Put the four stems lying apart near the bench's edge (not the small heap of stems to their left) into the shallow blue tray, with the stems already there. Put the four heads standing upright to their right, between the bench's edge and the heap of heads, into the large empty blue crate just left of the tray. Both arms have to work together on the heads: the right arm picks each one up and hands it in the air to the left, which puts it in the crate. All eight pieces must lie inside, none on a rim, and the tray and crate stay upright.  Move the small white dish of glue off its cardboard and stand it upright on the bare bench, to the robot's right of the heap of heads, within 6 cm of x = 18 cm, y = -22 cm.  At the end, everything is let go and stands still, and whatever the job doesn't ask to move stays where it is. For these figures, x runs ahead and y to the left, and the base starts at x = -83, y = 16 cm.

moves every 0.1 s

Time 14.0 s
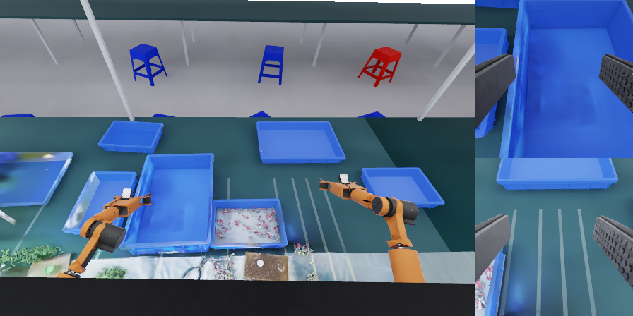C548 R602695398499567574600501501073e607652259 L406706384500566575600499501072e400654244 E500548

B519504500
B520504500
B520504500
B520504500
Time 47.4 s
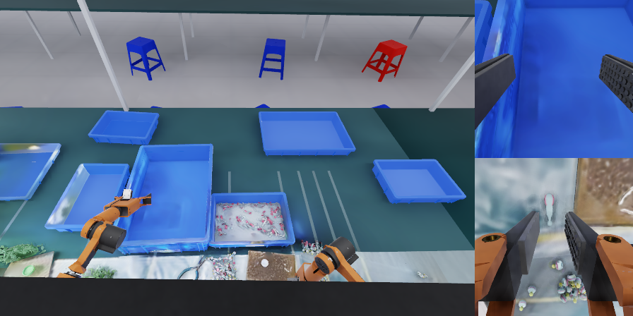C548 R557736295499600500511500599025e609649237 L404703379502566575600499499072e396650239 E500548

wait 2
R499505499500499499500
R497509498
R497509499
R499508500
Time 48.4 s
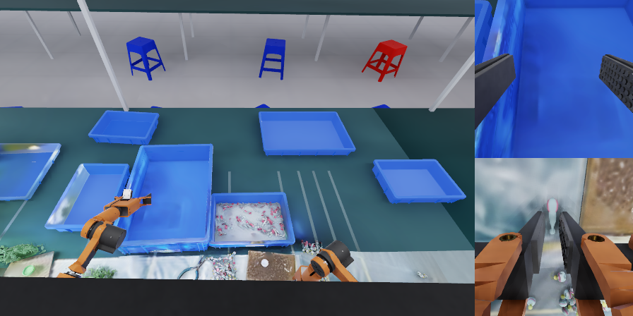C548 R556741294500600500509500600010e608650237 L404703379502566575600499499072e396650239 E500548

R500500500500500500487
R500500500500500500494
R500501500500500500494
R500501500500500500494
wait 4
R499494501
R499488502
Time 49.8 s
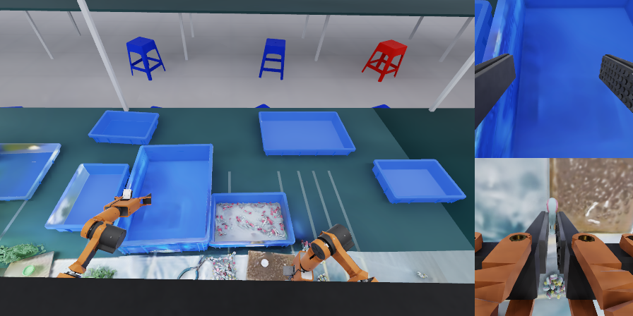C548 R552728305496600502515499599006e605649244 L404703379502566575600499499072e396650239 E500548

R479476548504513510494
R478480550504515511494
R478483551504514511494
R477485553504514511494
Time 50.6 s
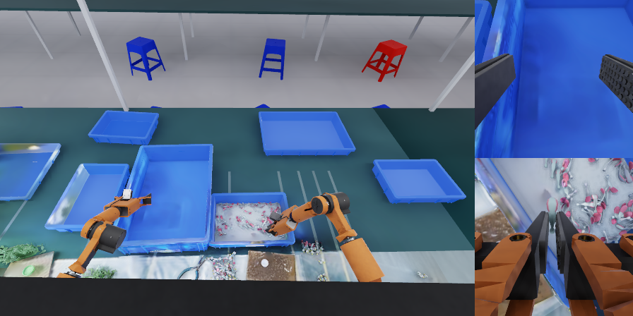C548 R534716349470593522556498583006e592647260 L404703379502566575600499499072e396650239 E500548

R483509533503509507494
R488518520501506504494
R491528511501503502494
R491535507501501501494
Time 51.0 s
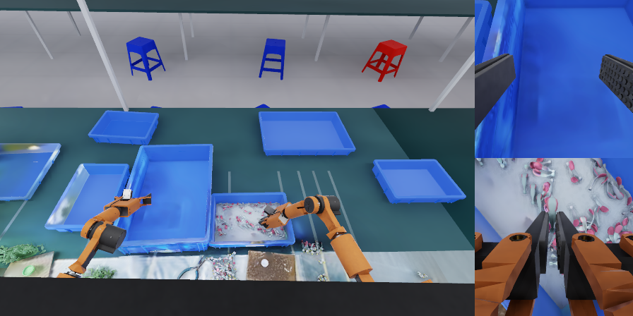C548 R529726358466590528563500578006e587645264 L404703379502566575600499499072e396650239 E500548

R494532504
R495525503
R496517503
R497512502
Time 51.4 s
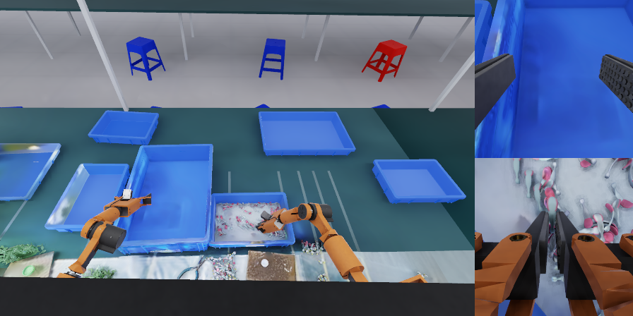C548 R527736359466590527563500578006e584645266 L404703379502566575600499499072e396650239 E500548

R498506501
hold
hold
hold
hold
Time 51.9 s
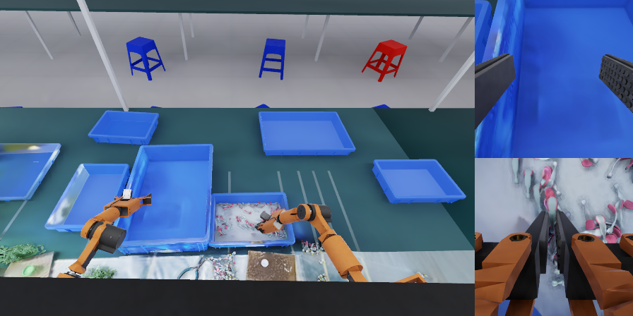C548 R527737359466590527563500578006e584644266 L404703379502566575600499499072e396650238 E500548

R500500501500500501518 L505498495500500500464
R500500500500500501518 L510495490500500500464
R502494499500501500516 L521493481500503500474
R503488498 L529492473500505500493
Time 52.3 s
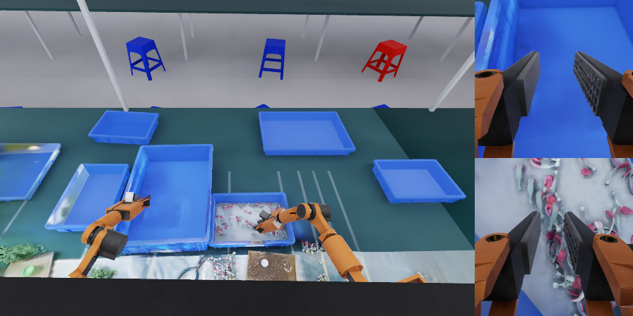C548 R526734359466590528563500578023e584645265 L410700373504566575600499496033e397650233 E500548

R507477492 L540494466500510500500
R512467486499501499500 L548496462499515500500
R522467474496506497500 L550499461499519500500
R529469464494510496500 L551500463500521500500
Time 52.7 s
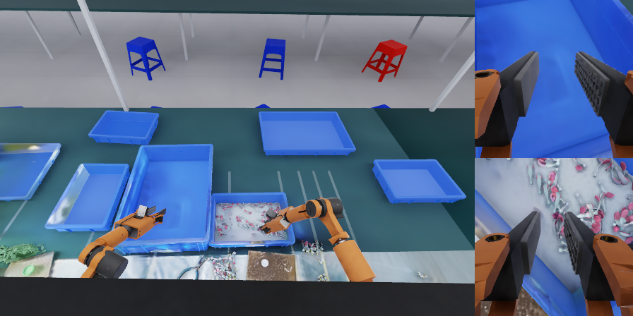C548 R533720351470592526568501573023e589647258 L431698357522566572596500471034e391649223 E500548

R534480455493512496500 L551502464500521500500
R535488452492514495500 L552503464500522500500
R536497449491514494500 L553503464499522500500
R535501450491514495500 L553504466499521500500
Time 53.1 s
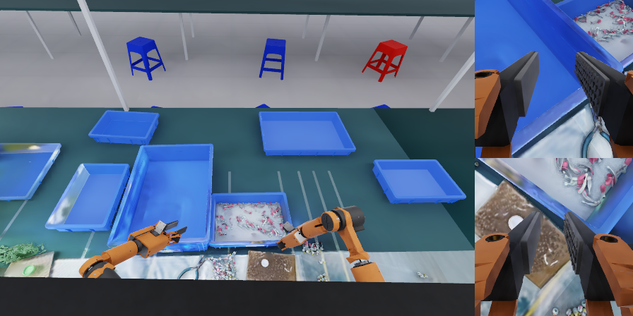C548 R547715330482596520583504556023e593650244 L454699340544567560581499442034e379647223 E500548

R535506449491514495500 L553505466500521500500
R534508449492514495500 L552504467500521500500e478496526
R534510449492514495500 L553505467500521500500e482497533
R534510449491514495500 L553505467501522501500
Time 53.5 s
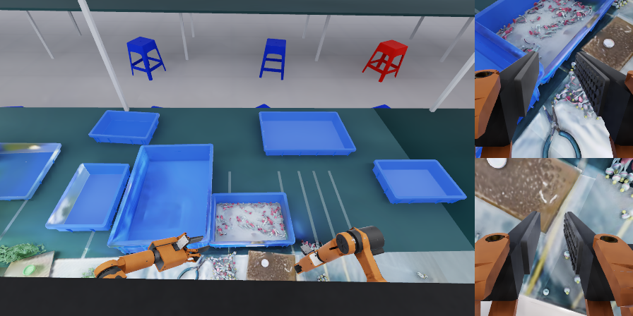C548 R562719308493599510594503535023e596650229 L477701325561567543558500418034e372645235 E500548

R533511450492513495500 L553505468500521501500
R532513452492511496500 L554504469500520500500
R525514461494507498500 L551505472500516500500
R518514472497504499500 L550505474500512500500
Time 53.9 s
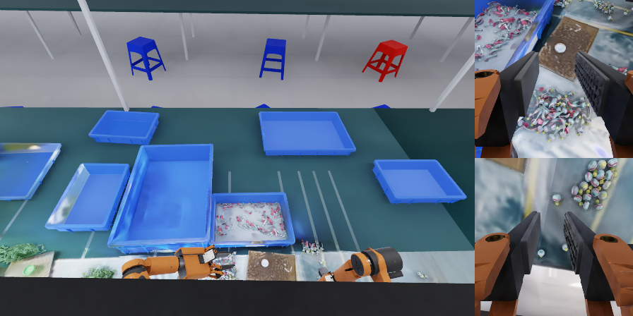C548 R574724290499600501598501521023e599649217 L500703311570567525534500406034e378647246 E500548

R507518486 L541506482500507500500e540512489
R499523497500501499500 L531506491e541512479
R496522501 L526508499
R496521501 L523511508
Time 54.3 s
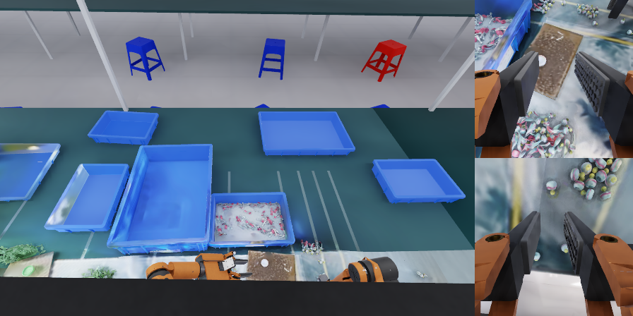C548 R575733288500600501598499519023e599648214 L513707308571567522530500404034e392650243 E500548

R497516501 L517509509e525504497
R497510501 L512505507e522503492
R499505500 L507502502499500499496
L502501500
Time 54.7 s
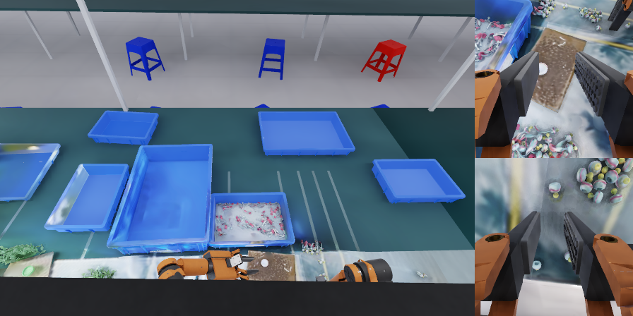C548 R575736288500600501598499519023e598649214 L518708310571567521529499404032e399651243 E500548

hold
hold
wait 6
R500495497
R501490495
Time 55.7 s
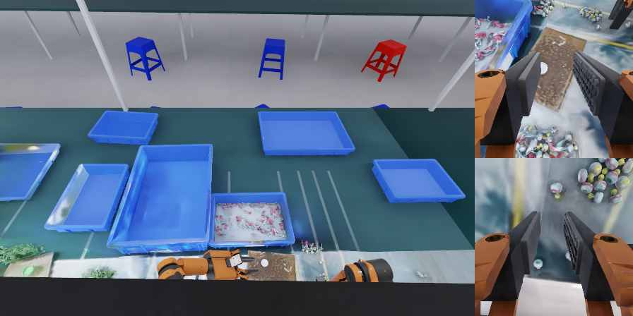C548 R574735288500600501598500519023e599648214 L518709310571567521529499404030e399651243 E500548

R502493493500490500500
R502496492499480500500
R502498494499475500500
R502500497500472500500
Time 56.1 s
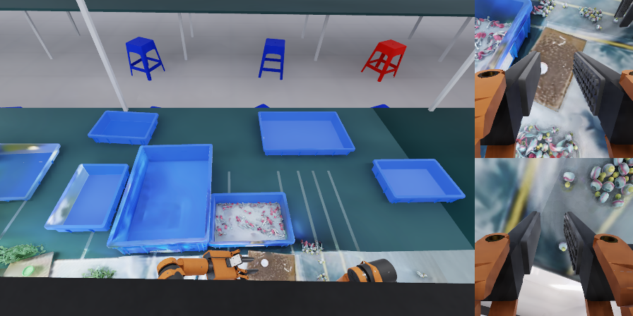C548 R574733285500600500587501549023e605648214 L518709310571567521529499404030e399651243 E500548

R502500498501471500500
R502500498500471500500
R502500498500471500500
R502500498500472500500
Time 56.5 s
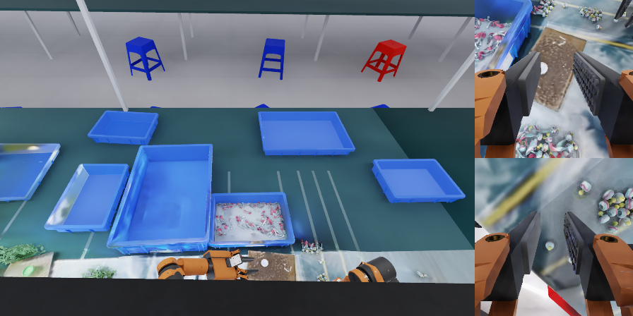C548 R574733283499600500556501583023e615647217 L518709310571567521529499404030e399651243 E500548

R502500498500472500500
R502500499501471500500
R502500498500471500500
R502500498500471500500
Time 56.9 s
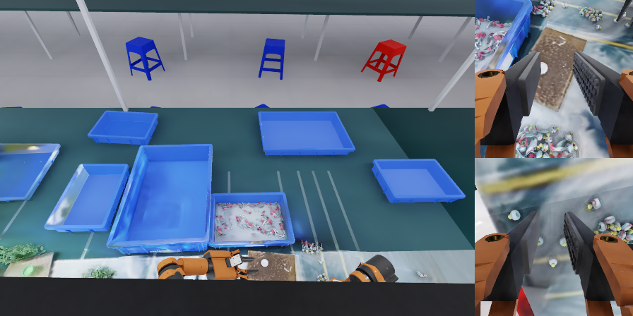C548 R575733282499600500514500599023e623645222 L518709310571567521529499404030e399651243 E500548

R501500499501471500500
R502500498500472500500
R502500498500472500500
R502500498500471500500
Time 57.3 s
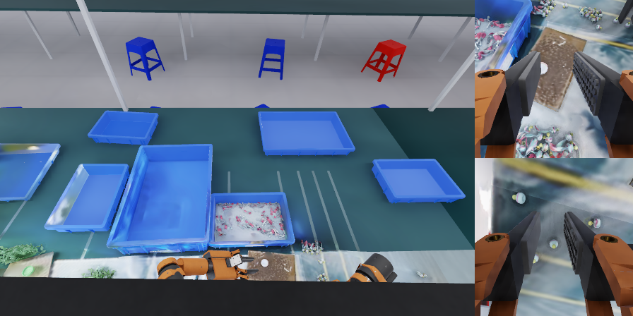C548 R575733281499600500468500595023e630643227 L518709310571567521529499404030e399651243 E500548

R501500498500471500500
R501500499501471500500
R501500498501471500500
R502501498500472499500
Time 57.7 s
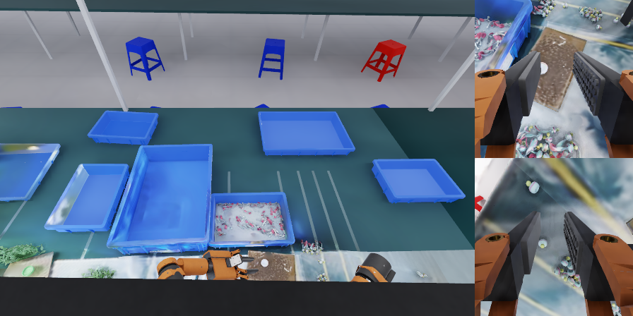C548 R575733280499600500429500571023e636640232 L518709310571567521529499404030e399651243 E500548

R501501498500472499500
R501500499500471500500
R501500498500471500500
R501500498500472500500
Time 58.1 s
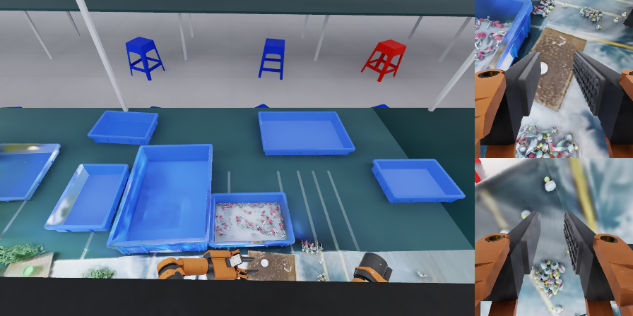C548 R575733279500600500405500532023e640638238 L518709310571567521529499404030e399651243 E500548

R501501497500472500500
R501502496500472500500
R497506493500485500500e496504489
R494509491e489509479
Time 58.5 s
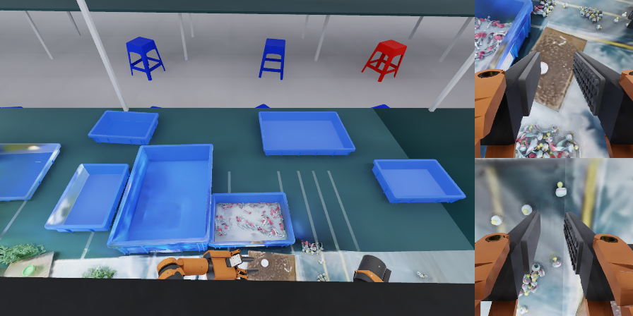C548 R575734277500600500400500502023e641637239 L518709310571567521529499404030e399651243 E500548

R493509489
R495507493
R498504497
Re498502494
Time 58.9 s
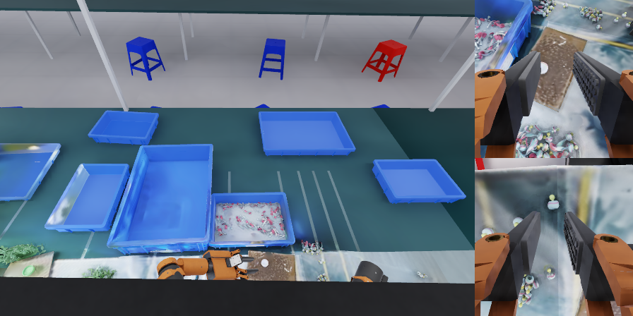C548 R573736274500600500400500502023e639639236 L518709310571567521529499404030e399651243 E500548

Re498502494
hold
hold
hold
R499504498500495500500
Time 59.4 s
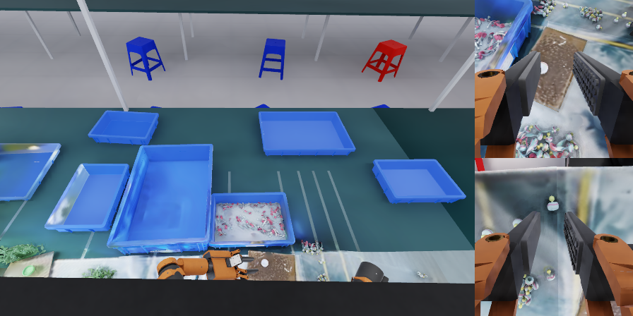C548 R573737274500600500400500501023e638639235 L518709310571567521529499404030e399651243 E500548

R498507496501491500500
R499508496500492500500
R499509498500493500500e495504492
R499508499500497500500e493504488
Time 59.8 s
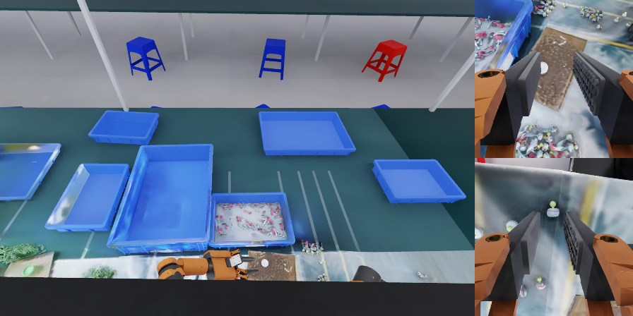C548 R573740273500600500401500489023e637640234 L518709310571567521529499404030e399651243 E500548

R499506498
R500503500500500500477
R500501500500500500477
R500500500500500500488
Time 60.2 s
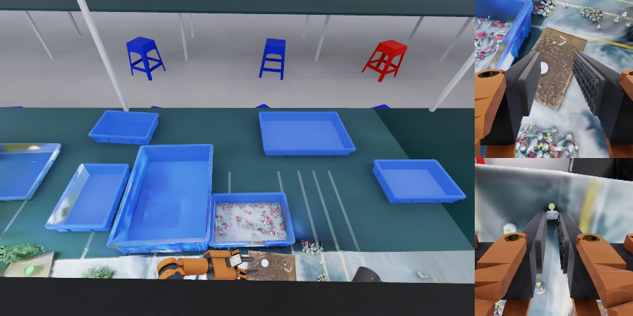C548 R573741273500600500401500490010e636640233 L518709310571567521529499404030e399651243 E500548

R500500500500500500491
R500500500500500500491
R500501500500500500491
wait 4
R500494500
R500488501
R496478505499503501491
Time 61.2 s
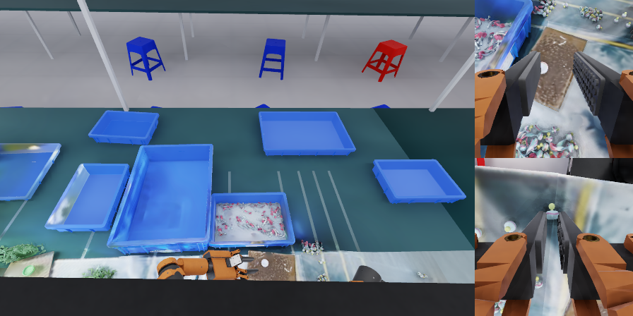C548 R571737273500600500400500490010e636640234 L518709310571567521529499404030e399651243 E500548

R492469510497506502491
R485471518493515505491
R479476524489522507491
R476483526488524508491
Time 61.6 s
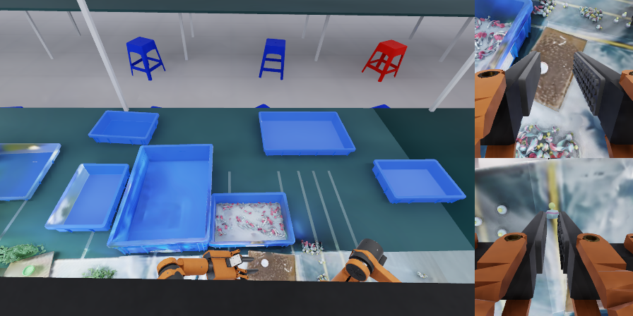C548 R565726281490599489402492516010e632641241 L518709310571567521529499404030e399651243 E500548

R476488526488525509491
R476491526487524509491
R475494527487524508491
R474496527488525508491
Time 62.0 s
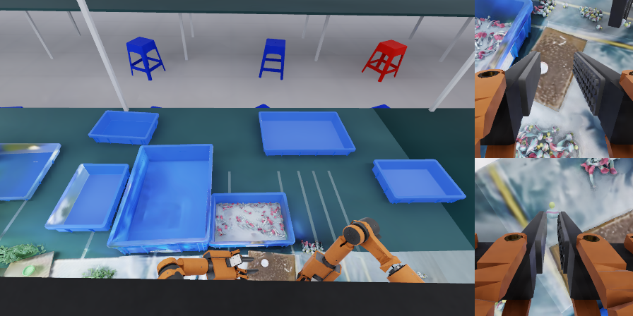C548 R555723293471593477417487554010e623644248 L518709310571567521529499404030e399651243 E500548

R475497527488525508491
R474497527487524509491
R473496528488524509491
R473496527488524508491
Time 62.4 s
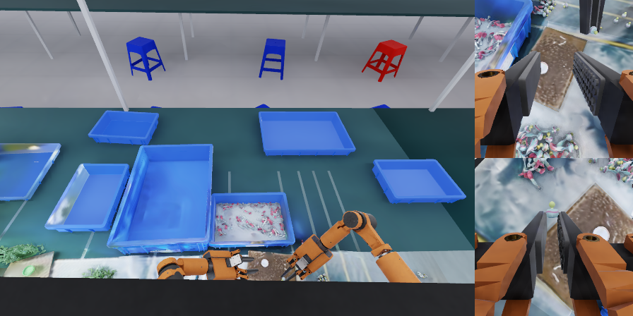C548 R544721305450583475445491583010e615645254 L518709310571567521529499404030e399651243 E500548

R473496526487524508491
R472495524490519507491
R471494521493514505491
R475492508496508503491
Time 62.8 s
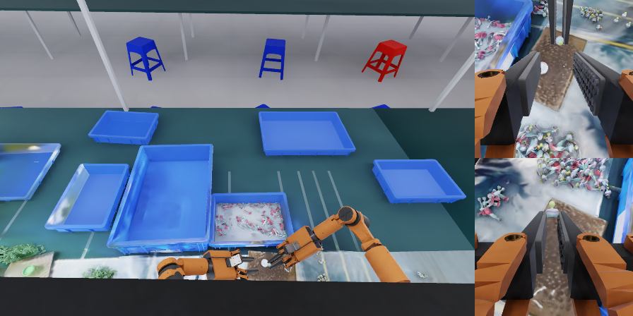C548 R533719314437575480469500595010e607646257 L518709310571567521529499404030e399651243 E500548

R479490497499503501491
R482491493
R485492492
R489494494
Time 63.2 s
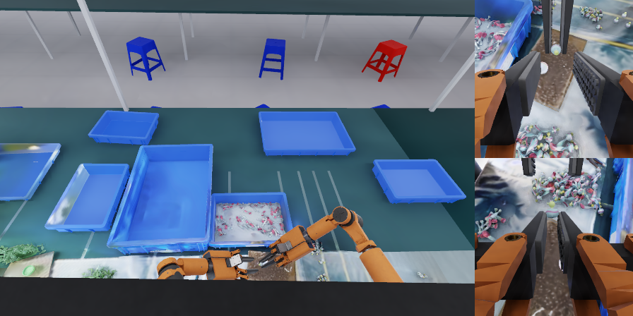C548 R525714313436574481471500596010e604647256 L518709310571567521529499404030e399651243 E500548

R492496496
R496498498
hold
hold
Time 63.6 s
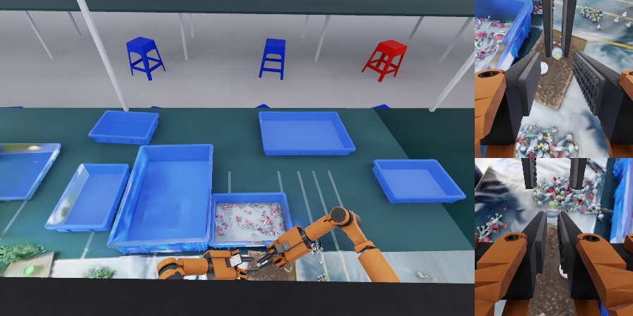C548 R524713312436574481471500596010e604647255 L518709310571567521529499404030e399651243 E500548

hold
R498499500
R496496500
R495496499 Le507501490
R495497499 Le509502488
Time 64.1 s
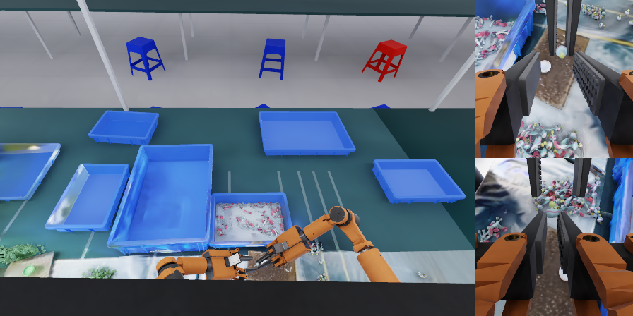C548 R522712312436574481471500596010e603647255 L517709311571567522529500404030e400651242 E500548

R496498499
R497498498
R499499499 L499500500500500500470
L500500500500500500470e506501492
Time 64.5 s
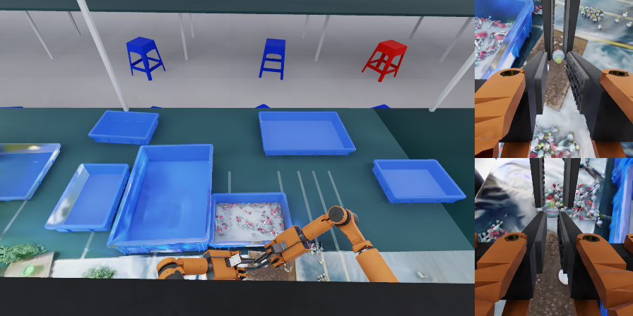C548 R521711311436574481472500596010e603647255 L518709311571567521529500404011e400651241 E500548

L500501500500500500483e505501494
hold
hold
hold
hold
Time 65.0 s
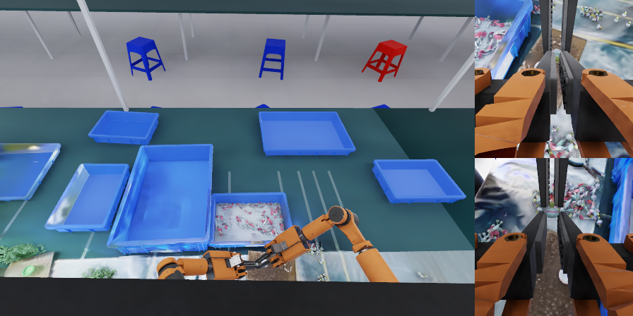C548 R521711311436575481472500596010e603647255 L518709310571567521529499404004e401652240 E500548

hold
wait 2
R500501500500500500515
R500501500500500500515
R500500500500500500513
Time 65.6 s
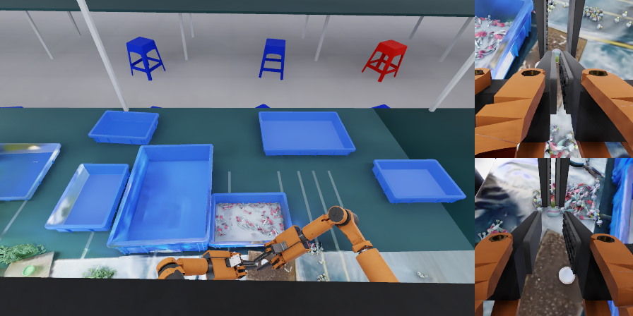C548 R521711311436575481471500596021e603647255 L518709310571567521529499404004e401652240 E500548

hold
hold
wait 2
R505497500
R510493500
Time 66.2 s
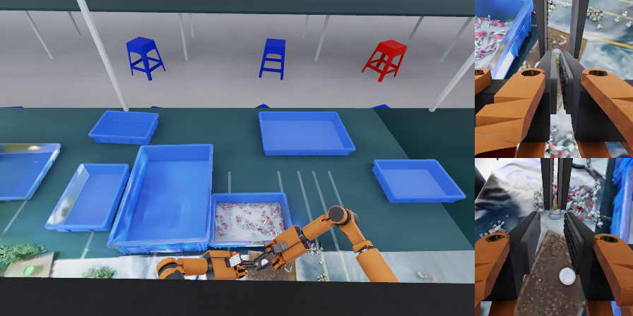C548 R522710311436574481471500596023e604647254 L518709310571567521529499404004e401652239 E500548

R523494495499503499500 L495496499
R535496489498506497500 L489492499e496500491
R539501484496515493500 L476489506500498501497e489500494
R539505481494523489500 L466486511499497502497
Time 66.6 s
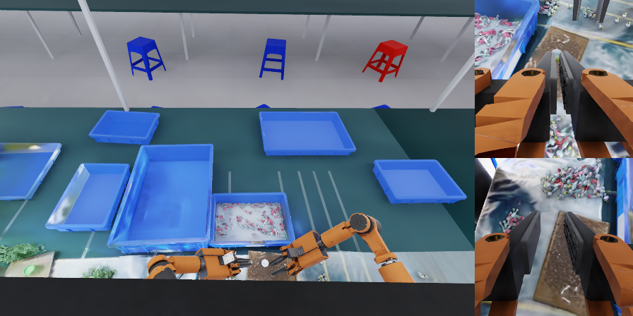C548 R536709306439578488489507599023e612647243 L510704312570567522531499405004e398651238 E500548

R537507479494525488500 L456490522497493505497
R534508481494525488500 L451493532495489506497
R533509480494525488500 L451496537495487507497
R532509480494526489500 L451498540494486508497
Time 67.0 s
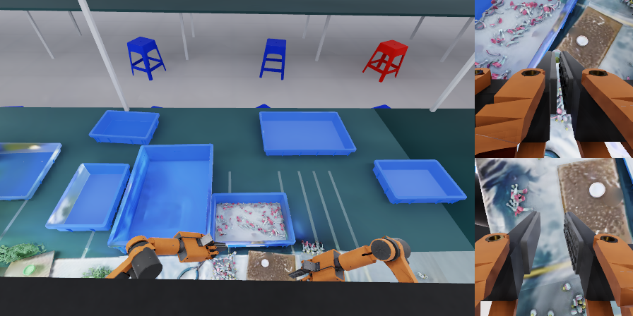C548 R550712298452588502531515594023e616647224 L489702326559576528547496412004e393650243 E500548

R531510479493526489500 L453499542494486509497
R531510480493525488500 L455500543495486509497
R531509480493525488500 L456502543495486508497
R531510480493525488500 L455504543494486508497
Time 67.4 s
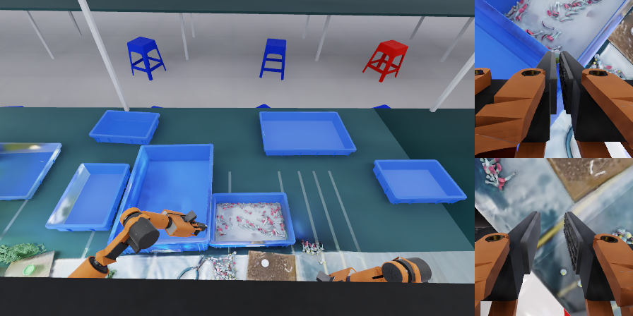C548 R565716289471595507568515572023e614645211 L469703345541585532566496425004e395649254 E500548

R530511480494525488500 L456505544494486508497e502492537
R530511480494525488500 L457507544494486508497
R530512480493525489500 L460512542496489507497
R530512480493525489500 L465516539497491505497
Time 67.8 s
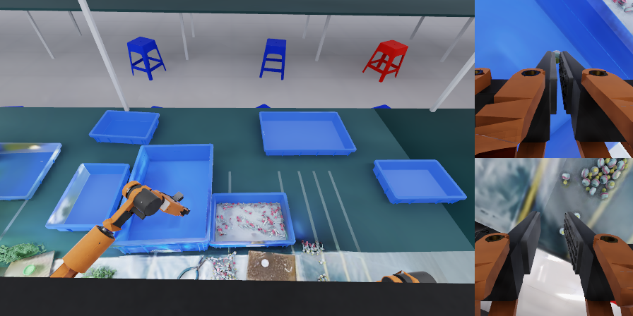C548 R578721281491599505592507538023e607644202 L451708363525592531579499438004e397645268 E500548

R526515482495520491500 L479522527498495503497
R522517484496514494500 L493528516499498501497
R511520492497508496500 L501538510
R500523500499503498500 L504545508
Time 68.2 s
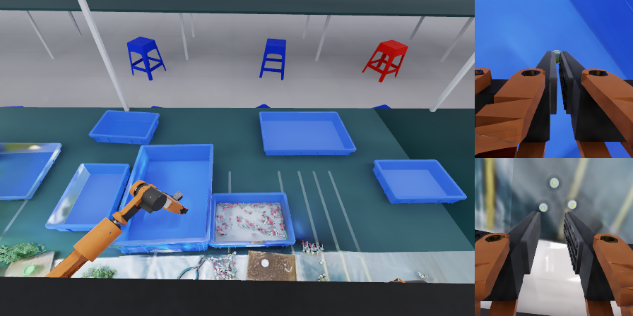C548 R586729276500600501598500520023e603644200 L448722370522593530581499442004e399643274 E500548

R496522502 L505538507
R496520502 L504530506
R497515502 L503520504
R498510501 L502513502
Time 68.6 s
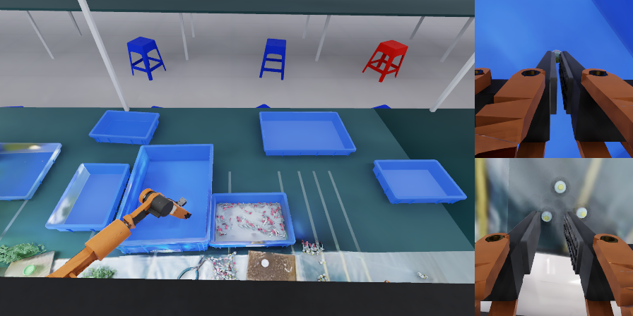C548 R584736276500600500598500519023e601644201 L449734372522593530581499442004e402642276 E500548

R499505501 L501507502
hold
hold
hold
hold
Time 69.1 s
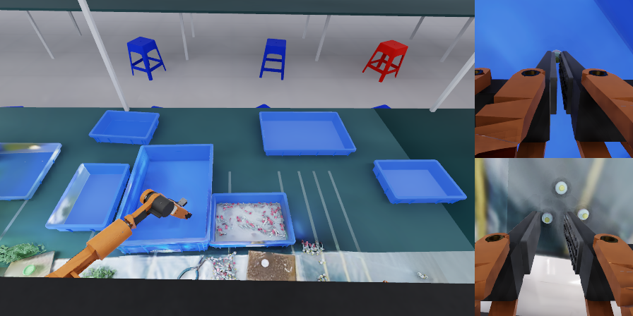C548 R584737277500600500598500519023e600645201 L450735372522593530581499442004e402642277 E500548

R498503499 L500500500500500500533
R495506499 L500500500500500500533
R496506500 L500500500500500500526
R499505500 L500500500500500500507
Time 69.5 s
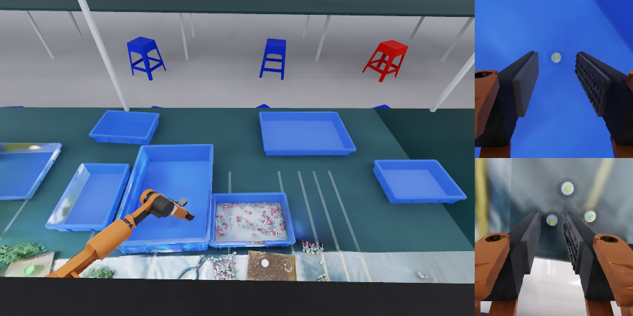C548 R583739276500600500598500519023e599645201 L450735372522593530581499442035e402642277 E500548

R500503500500500500477
R500501500500500500477
R500501500500500500488
hold
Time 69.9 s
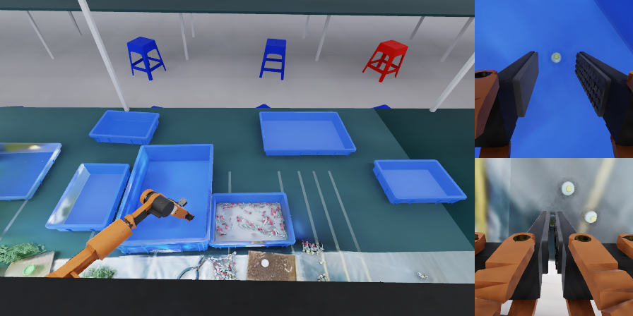C548 R583739276500600500598500519004e599645201 L450735372522593530581499442035e402642276 E500548

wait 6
R500497500 L499494499
R500493500 L499487497
R498487501 L500474493
R496482503 L500465488
